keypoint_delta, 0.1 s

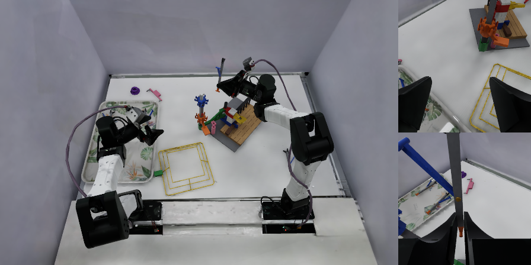R 92 712 650, -84 -7 53, 49 32 81, 9. L -180 758 477, 73 14 67, 67 -1 -74, 82. Camera 959, 0 87 50, 100 0 0

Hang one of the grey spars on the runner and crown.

R469526493494491482482484470 L500500500503500497497500503
